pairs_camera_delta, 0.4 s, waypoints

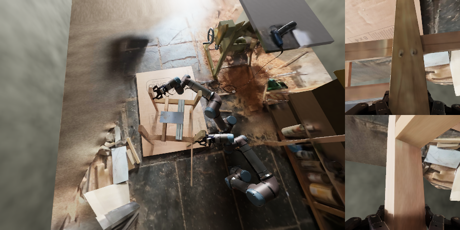R -206 -188 1236, -86 48 15, 45 87 -21, 63. L 224 222 1174, -90 8 42, -11 91 -40, 54. Camera 1651, 0 -30 -95

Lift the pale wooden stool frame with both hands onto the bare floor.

R: position x=+2 y=-9 z=-33 rotation rx=+0.3 ry=-0.7 rz=+0.1 grip=-40 | L: position x=+1 y=-9 z=-31 rotation rx=+0.5 ry=-0.3 rz=+0.1 grip=-40
